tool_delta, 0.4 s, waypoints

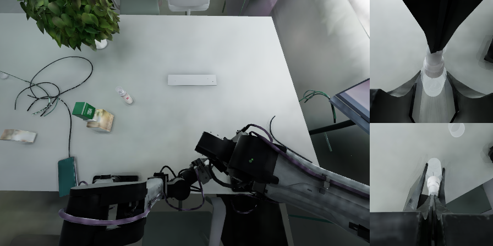R 119 487 7, 11 99 13, 71 2 -71, 0. L 115 564 2, 85 15 50, 51 -1 -86, 31. Camera 611, 0 95 31, 100 0 0

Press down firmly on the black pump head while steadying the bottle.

R500505518494502499500 L498501500500498501469
